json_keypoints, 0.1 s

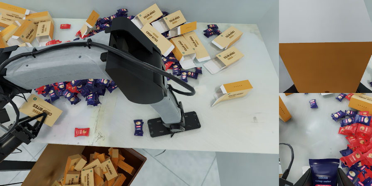R 162 119 207, 44 61 -66, 80 -60 -1, 28. L 103 73 87, 71 -69 -17, -45 -62 64, 40. Camera -121 -246 599, 43 -7 -90, -18 -98 -1
{"right": {"points": [108.5, 46.3, 286.2, 142.3, 133.4, 207.1, 181.2, 104.5, 206.7]}, "left": {"points": [18.4, 155.1, 107.5, 89.8, 54.1, 106.5, 116.9, 91.5, 68.2]}}

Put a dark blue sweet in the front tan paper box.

{"right": {"points": [108.6, 54.0, 274.5, 146.2, 136.9, 194.2, 176.4, 114.9, 194.3]}, "left": {"points": [18.3, 155.0, 107.4, 90.1, 54.5, 106.0, 116.5, 90.9, 68.7]}}
